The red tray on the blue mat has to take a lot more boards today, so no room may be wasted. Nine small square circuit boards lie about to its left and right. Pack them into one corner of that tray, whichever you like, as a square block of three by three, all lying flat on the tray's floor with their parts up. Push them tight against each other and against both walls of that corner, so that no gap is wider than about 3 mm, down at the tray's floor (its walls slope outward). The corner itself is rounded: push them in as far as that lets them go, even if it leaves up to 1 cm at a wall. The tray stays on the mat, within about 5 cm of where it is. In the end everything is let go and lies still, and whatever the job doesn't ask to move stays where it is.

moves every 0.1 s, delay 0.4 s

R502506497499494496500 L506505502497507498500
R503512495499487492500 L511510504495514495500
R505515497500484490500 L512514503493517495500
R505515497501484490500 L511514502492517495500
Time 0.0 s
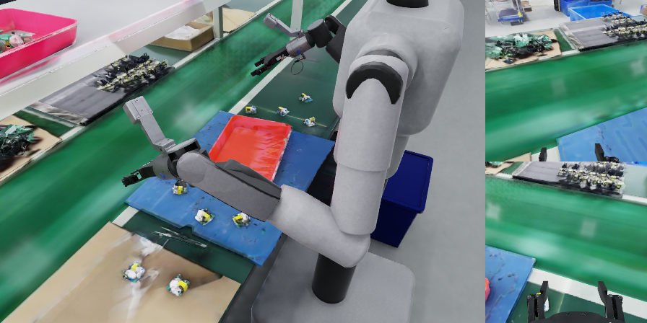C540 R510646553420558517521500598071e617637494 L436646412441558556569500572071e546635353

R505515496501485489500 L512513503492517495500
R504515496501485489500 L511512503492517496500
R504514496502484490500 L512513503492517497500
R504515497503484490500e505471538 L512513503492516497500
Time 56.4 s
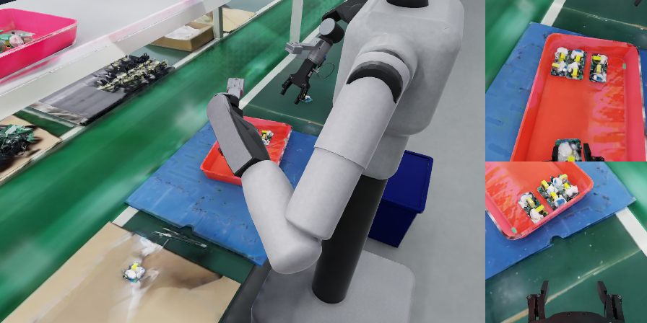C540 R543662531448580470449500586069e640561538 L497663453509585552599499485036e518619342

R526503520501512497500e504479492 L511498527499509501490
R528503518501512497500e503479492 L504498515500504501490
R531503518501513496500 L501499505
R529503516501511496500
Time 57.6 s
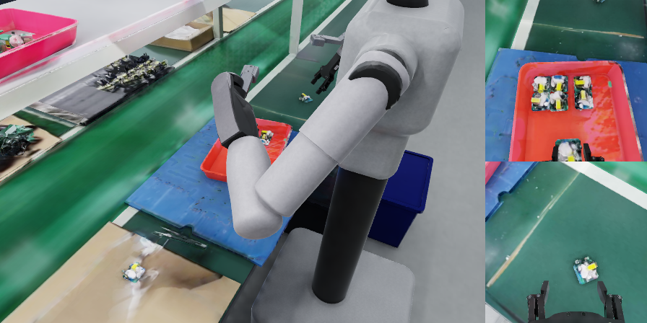C540 R570664552447585497494500600069e647544529 L503662466516587548595499469036e507619356

R509501505500503499500
R507501504500503499500
R507501504500503499500
R507501503500503499500
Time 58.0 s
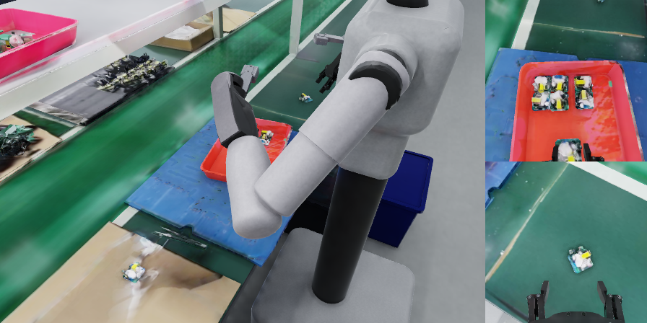C540 R574664554449586500500500600069e647542528 L503662466516587548595500470036e507619356

R507501504
R504501502
R502501500
hold
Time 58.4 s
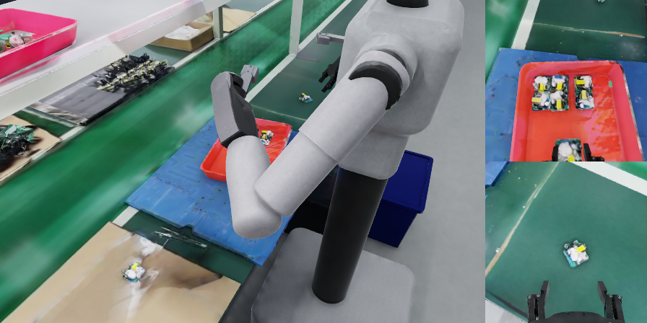C540 R576664556449586502504500600069e648541527 L503662466516587548595500470036e507618356

hold
R494505500500493499491 L496501510
R486509501500485499491 L492502520
R479510504500482500494 L490502528
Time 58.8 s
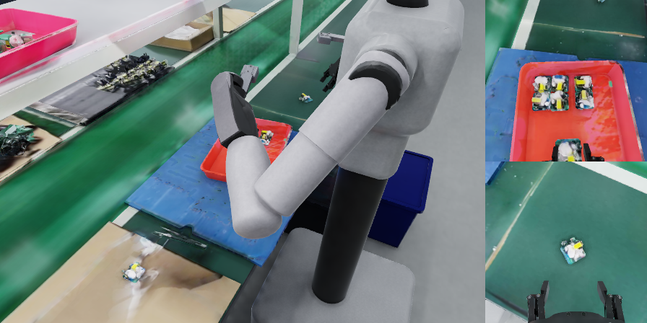C540 R577664557449586503505500600069e648542527 L503662466516587548595499470036e507619357

R479511505500482500500 L489502531
R479511504500481501500 L491506525
R478510503500481501500 L493510519
R478514502500484500500 L496518509
R477517501500486501500 L499522504
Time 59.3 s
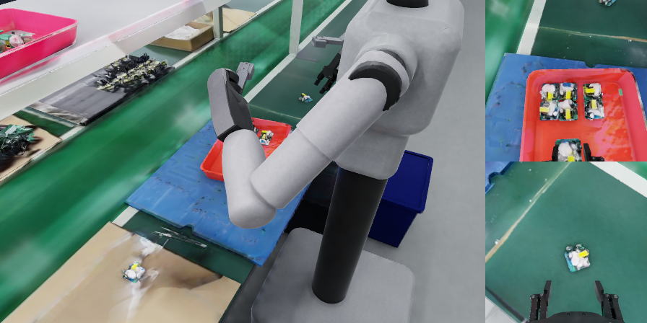C540 R571668557452587491481500598061e645549532 L499663476516587547595499470036e505619365

R481517498499492501500 L501522500
R486516497 L502518499
R493510497500500500491 L502510502
R497504499500500500491 L503505505
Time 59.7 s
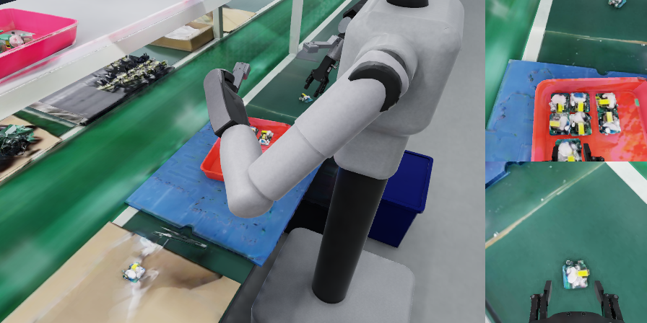C540 R564674558455587479458500591061e641558538 L497669481515586548595500470036e505621370

R500501500500500500486 L503502506
R500501500500500500491 L501502503
R500501499500500500476 L500501501500501501507
R500501499500500500480
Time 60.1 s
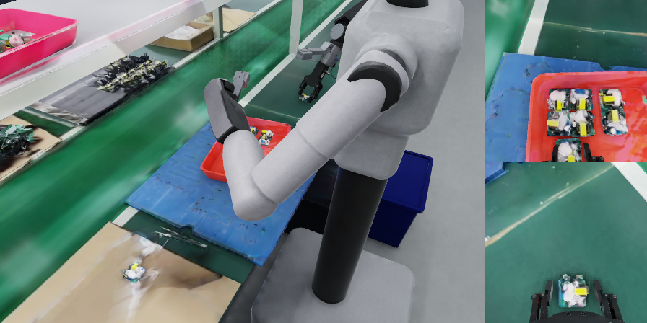C540 R560678557455587478456500590054e638564540 L497674481516587548595499470036e506622371

R500501499500500500487 L500500501500500500514
R500500499500500500490 L500500500500500500505
R499491497500499501490 L499489498
R497482495499498502490 L498478496
